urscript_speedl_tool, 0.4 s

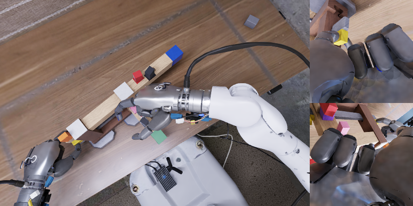R -69 534 49, -61 53 -59, 60 -17 -78, 55, tips -28 -131 240, -25 -193 239, -4 -138 138, 19 -142 130, 33 -145 124. L -252 654 13, 39 87 30, -55 -4 83, 12, tips -43 156 225, -43 175 226, -18 138 131, 4 142 127, 22 144 123. Camera 768, 0 98 21, 100 0 0

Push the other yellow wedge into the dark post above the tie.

speedl(in_tool([0.000, 0.000, 0.000, 0.00, 0.00, 0.00]), a=5) # right
rq_move(100) # right
set_thumb([0.000, 0.000, 0.000]) # right
set_index([0.000, 0.000, 0.000]) # right
set_middle([0.000, 0.000, 0.000]) # right
set_ring([0.000, 0.000, 0.000]) # right
set_little([0.000, 0.000, 0.000]) # right
speedl(in_tool([-0.009, 0.003, 0.007, 0.00, 0.00, 0.00]), a=5) # left
rq_move(255) # left
set_thumb([0.000, 0.000, 0.000]) # left
set_index([0.000, 0.000, 0.000]) # left
set_middle([0.000, 0.000, 0.000]) # left
set_ring([0.000, 0.000, 0.000]) # left
set_little([0.000, 0.000, 0.000]) # left
